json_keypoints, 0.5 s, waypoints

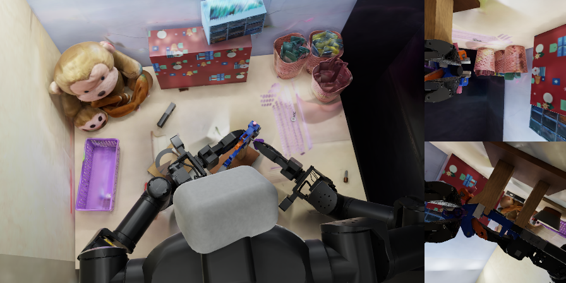R 407 -163 144, 71 70 4, -38 33 87, 20. L 447 -106 145, 54 -84 -2, 2 -2 100, 20. Camera 6 15 1266, 35 -2 -93, -10 -99 -2
{"right": {"points": [321.6, -247.1, 139.4, 414.3, -169.3, 127.0, 399.4, -156.2, 161.3]}, "left": {"points": [381.8, -5.0, 148.3, 447.3, -106.1, 165.5, 446.5, -105.5, 125.4]}}

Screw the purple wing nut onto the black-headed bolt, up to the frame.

{"right": {"points": [324.3, -240.5, 142.0, 414.5, -161.0, 136.7, 407.3, -154.1, 154.0]}, "left": {"points": [382.0, -5.0, 148.6, 447.3, -105.9, 155.8, 447.0, -105.5, 135.8]}}
